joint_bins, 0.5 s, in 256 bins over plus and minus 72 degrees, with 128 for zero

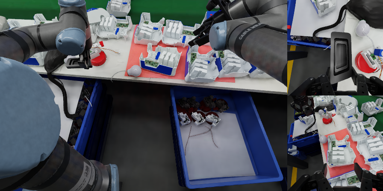R joints -73 -111 -100 -40 127 -49, 613 -84 204, 6 65 -76, 96 -26 -14, 68. L joints -75 -99 -113 -57 102 -83, 508 363 132, -4 20 -98, 99 14 -1, 52. Camera 75 -10 755, 43 14 -89, 15 -99 -8

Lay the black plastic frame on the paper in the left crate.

128 128 128 128 128 128 198 158 143 105 137 128 139 34
